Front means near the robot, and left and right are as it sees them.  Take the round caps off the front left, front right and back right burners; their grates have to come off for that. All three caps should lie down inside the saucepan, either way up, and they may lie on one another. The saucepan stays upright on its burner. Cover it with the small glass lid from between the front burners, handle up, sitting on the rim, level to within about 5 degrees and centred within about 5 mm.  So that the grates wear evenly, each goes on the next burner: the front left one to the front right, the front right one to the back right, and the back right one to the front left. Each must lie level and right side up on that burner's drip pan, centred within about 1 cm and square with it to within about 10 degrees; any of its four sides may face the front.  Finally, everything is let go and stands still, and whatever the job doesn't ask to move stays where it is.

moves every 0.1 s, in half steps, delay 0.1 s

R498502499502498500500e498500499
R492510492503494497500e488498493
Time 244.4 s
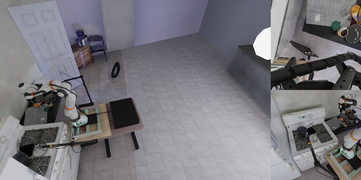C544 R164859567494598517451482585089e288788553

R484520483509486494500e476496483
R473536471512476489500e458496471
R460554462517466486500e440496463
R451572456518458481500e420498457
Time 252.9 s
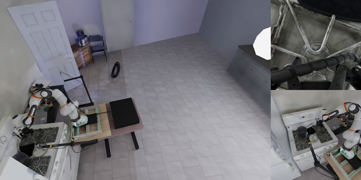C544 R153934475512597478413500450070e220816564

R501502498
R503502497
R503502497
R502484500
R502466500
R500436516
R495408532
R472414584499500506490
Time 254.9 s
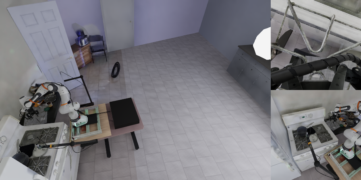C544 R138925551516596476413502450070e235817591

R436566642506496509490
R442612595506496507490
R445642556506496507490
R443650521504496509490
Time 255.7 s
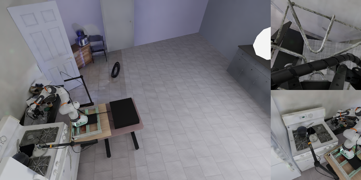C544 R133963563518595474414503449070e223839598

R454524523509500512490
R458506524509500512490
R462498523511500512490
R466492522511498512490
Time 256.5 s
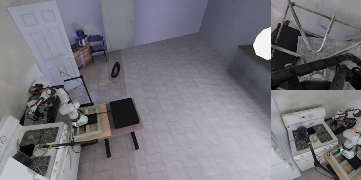C544 R130968564518595474414502449070e221844598

R472486521509498512490
R479486517509498510490
R489486513508500506490
R496488507
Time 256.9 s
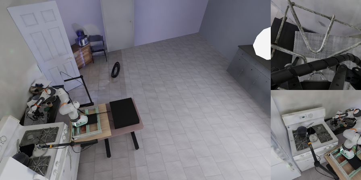C544 R127967566513596476414499448070e221844598

R503490505
R507494503
R508498500
R508500500
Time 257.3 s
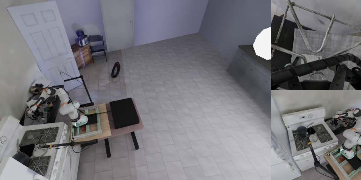C544 R126966566513597478414499448070e221843597

R506502499
R504502499
hold
hold
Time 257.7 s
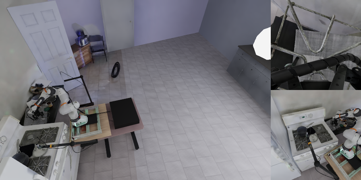C544 R127966566513597479414500449070e221842597

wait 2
R498512500
R498524500
R498536499
R497544497
R496544493
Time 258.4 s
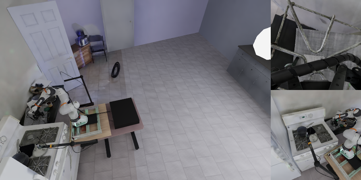C544 R128969567513597480414501448070e220843597

R494542491
R492536492
R490532492
R488524493
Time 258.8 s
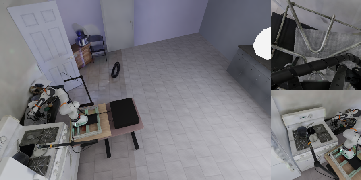C544 R129973567513597480414501448070e220844597

R487520495
R487516495
R487514495
R486514493
R486514493
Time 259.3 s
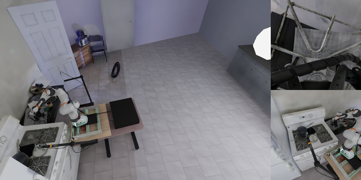C544 R129973567513597480414501448070e219846597

R488514494
R492512494
R497506497
hold
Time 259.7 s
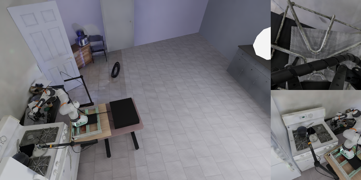C544 R127975566512597479414500449070e219847597

R503502497
R505502497
R505502497
R505502497
R505502497
R505502497
R505502497
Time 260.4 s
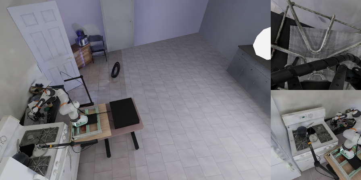C544 R127975567512597479414500449070e219848597

R505502497
R505502497500498498514
R506502499502500500500
R506504499502500501500
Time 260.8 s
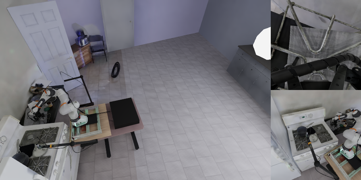C544 R127975566513597479414501449081e218848597

R500502500505500505495
R497498503508500506490
R497498505510500508493
R504502509512502506500
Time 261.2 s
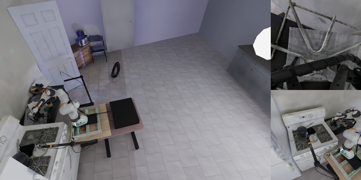C544 R127976565512597480415500448074e218849597

R502500510512502507500
R503500512512502507505
R503500512514502507505
R504496516512502507510
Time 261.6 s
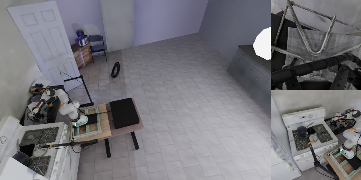C544 R127977564511598482415500448080e218848597

R502494518512502506507
R503478520510502506508
R499464523511502504500
R499450523509502504500
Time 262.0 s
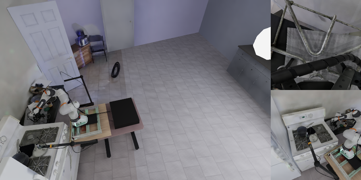C544 R126976565510598483415499448089e219847596

R501444520507502503500
R504446516
R507450511
R512460507
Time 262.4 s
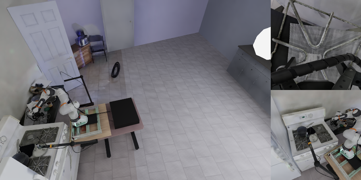C544 R124969567507599487415499448089e220842596

R513466505
R515476503
R515482501
R515484501
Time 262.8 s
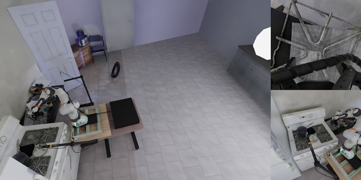C544 R125967568507599487415499448089e220841595

R513484501
R513484501
R511486502
R507490503
